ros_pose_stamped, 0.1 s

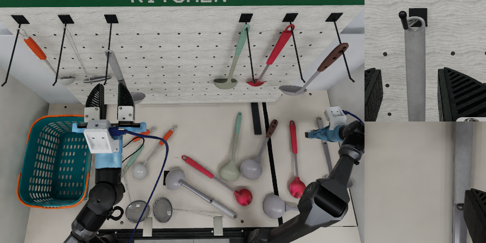R 400 -579 90, 27 -10 -96, 2 -99 11, 75. L 407 162 509, 99 0 17, 0 -100 -1, 38. Camera 148 4 1021, 32 -2 -95, -2 -100 1
right_pose: {position: {x: 0.4001, y: -0.5788, z: 0.0901}, orientation: {x: 0.989, y: 0.019, z: 0.136, w: 0.053}}
right_gripper: {position: 0.0755}
left_pose: {position: {x: 0.4074, y: 0.1621, z: 0.5085}, orientation: {x: -0.644, y: 0.005, z: -0.765, w: 0.004}}
left_gripper: {position: 0.0379}

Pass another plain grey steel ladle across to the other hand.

right_pose: {position: {x: 0.3909, y: -0.5961, z: 0.0667}, orientation: {x: 0.991, y: 0.027, z: 0.132, w: 0.021}}
right_gripper: {position: 0.0924}
left_pose: {position: {x: 0.4075, y: 0.1621, z: 0.5085}, orientation: {x: -0.644, y: 0.005, z: -0.765, w: 0.004}}
left_gripper: {position: 0.0393}
